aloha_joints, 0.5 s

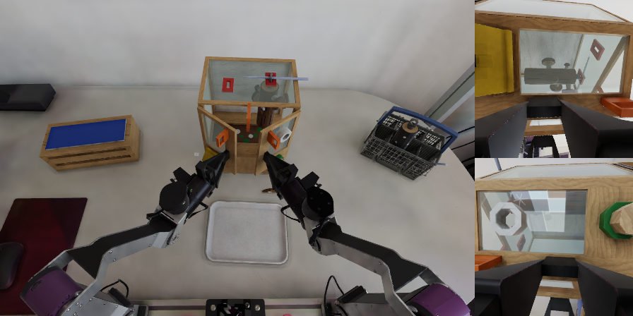R joints 28 86 27 60 -3 91, 369 -100 236, 87 49 0, 0 0 -100, 36. L joints -34 94 35 58 2 -91, 376 34 236, 82 -57 0, 0 0 100, 36. Camera 5 1 848, 52 -1 -85, -1 -100 1
[-0.588, 1.647, 0.619, 1.014, 0.038, -1.594, 0.41, 0.485, 1.498, 0.465, 1.049, -0.048, 1.583, 0.41]

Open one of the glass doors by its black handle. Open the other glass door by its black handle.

[-0.305, 1.495, 0.469, 1.014, 0.498, -1.590, 0.29, 0.139, 1.342, 0.338, 1.026, -0.577, 1.594, 0.29]
